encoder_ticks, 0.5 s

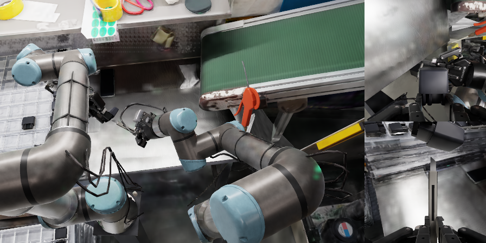R joints 116 -103 148 -169 -67 -222, 257 158 156, 29 57 -77, 94 -30 13, 13. L joints 102 -100 114 -68 -126 -140, 258 259 258, -35 -68 -64, -11 -65 75, 36. Camera -324 -17 1190, 52 1 -85, 1 -100 0
3370,876,3733,127,1283,-478,13,3209,910,3349,1278,610,460,36

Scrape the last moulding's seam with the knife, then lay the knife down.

3324,769,3732,253,1308,-520,0,3212,912,3351,1278,610,1100,0
